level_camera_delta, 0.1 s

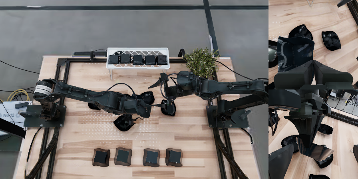R 85 835 341, -92 39 -6, -17 -27 95, 79. L 27 892 319, 50 79 35, 84 -36 -41, 1. Camera 1049, 0 91 41, 100 0 0

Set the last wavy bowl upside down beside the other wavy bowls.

R503496470480511521501 L500456481487493461499
